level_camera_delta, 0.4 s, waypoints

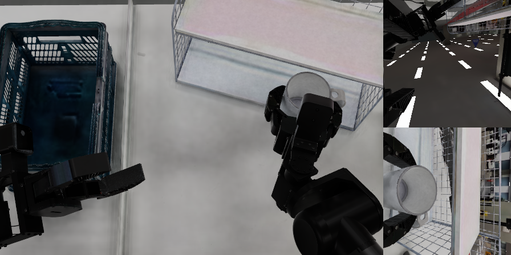R 224 841 424, 25 43 87, 96 0 -27, 82. L -84 635 211, 91 -35 23, -32 -93 -17, 102. Camera 932, 0 92 39, 100 0 0

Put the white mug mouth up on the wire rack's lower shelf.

R522513566500502500459 L500500500500500500500
